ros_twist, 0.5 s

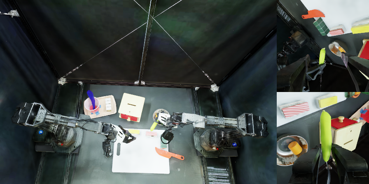R 85 -93 182, 14 54 -83, 15 81 56, 15. L -16 58 217, -4 -73 -69, 56 55 -62, 61. Camera -231 81 1219, 44 -5 -90, 2 -100 7

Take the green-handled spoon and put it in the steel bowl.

right_twist: {linear: {x: 0.126, y: -0.127, z: -0.075}, angular: {x: -0.61, y: 0.10, z: -0.36}}
right_gripper: {position: 0.000}
left_twist: {linear: {x: 0.000, y: 0.010, z: 0.002}, angular: {x: 0.00, y: 0.00, z: 0.00}}
left_gripper: {position: 0.062}
